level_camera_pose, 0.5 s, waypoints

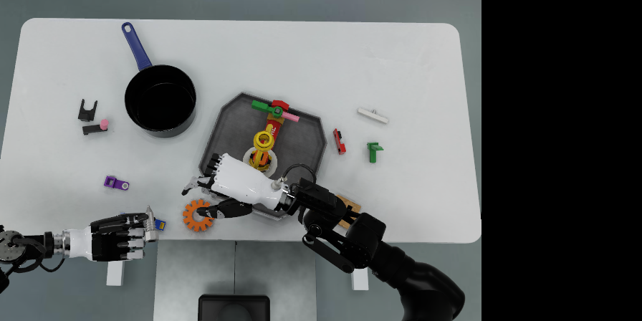R -92 803 121, -85 22 -47, -49 -67 57, 42, tips -53 106 197, -55 183 186, -64 128 153, -84 130 144, -104 131 134. L -178 846 95, 77 -31 55, 41 91 -7, 14, tips 38 131 190, 45 177 196, 56 131 159, 76 135 150, 96 137 141. Camera 993, 0 97 24, 100 0 0
R477701280415522453451433557042t500500500i500500500m500500500r500500500l500500500 L455711274577469555541591493014t500500500i500500500m500500500r500500500l500500500

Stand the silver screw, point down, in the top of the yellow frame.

R477701280415522453451433557040t500502500i500499500 L462710277545465582574567488000
